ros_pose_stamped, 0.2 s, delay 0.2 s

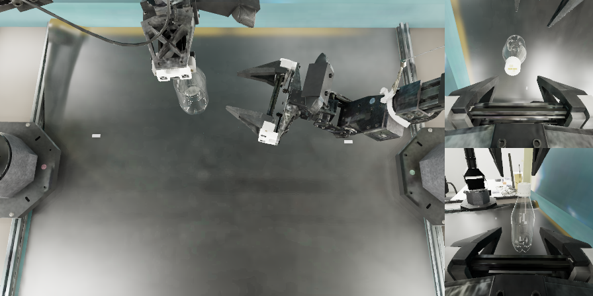R 130 -18 150, 27 96 -5, 96 -27 2, 67. L 153 81 235, 1 -2 -100, -99 -10 -1, 68. Camera -134 0 704, 27 1 -96, 2 -100 -1
right_pose: {position: {x: 0.1304, y: -0.0183, z: 0.1502}, orientation: {x: -0.573, y: -0.443, z: -0.553, w: 0.412}}
right_gripper: {position: 0.0668}
left_pose: {position: {x: 0.1531, y: 0.0811, z: 0.2354}, orientation: {x: 0.742, y: -0.671, z: 0.010, w: 0.003}}
left_gripper: {position: 0.0676}

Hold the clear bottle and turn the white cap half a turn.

right_pose: {position: {x: 0.1357, y: -0.0112, z: 0.1556}, orientation: {x: -0.569, y: -0.432, z: -0.562, w: 0.418}}
left_pose: {position: {x: 0.1614, y: 0.0789, z: 0.2465}, orientation: {x: 0.742, y: -0.671, z: -0.003, w: -0.004}}
